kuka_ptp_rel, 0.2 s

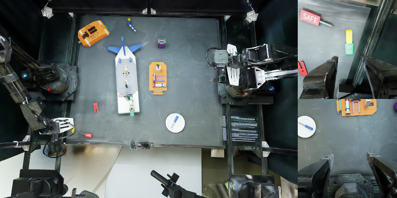R joints 1 -52 42 -1 69 3, -4 -266 256, 0 49 -87, 100 -1 -1, 59. L joints -71 -10 47 1 51 6, -226 382 68, -2 -2 -100, -22 98 -1, 40. Camera -248 -16 963, 18 0 -98, 3 -100 0

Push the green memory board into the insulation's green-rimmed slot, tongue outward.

R: GRIP(58.7)
L: PTP_REL {A1 -0.04, A2 0.06, A3 -0.06, A4 0.02, A5 -0.08, A6 -0.06}
L: GRIP(39.6)
